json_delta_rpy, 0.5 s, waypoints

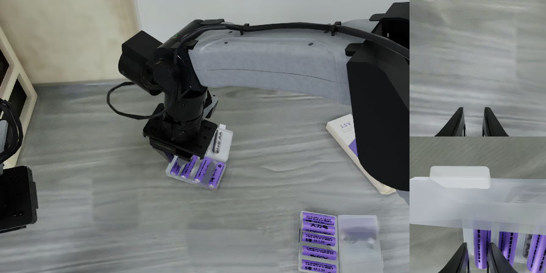R 310 76 29, 7 15 -99, -40 -90 -16, 17. L 179 280 122, 41 6 -91, 17 -99 1, 17. Camera -59 37 551, 62 -2 -79, -6 -100 -2

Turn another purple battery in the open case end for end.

{"right": {"position": {"x": -1.0, "y": -3.9, "z": -14.3}, "rotation": {"roll": -1.9, "pitch": 0.8, "yaw": 0.0}, "grip": 0.16}, "left": {"position": {"x": 0.0, "y": -0.3, "z": 0.1}, "grip": 0.18}}
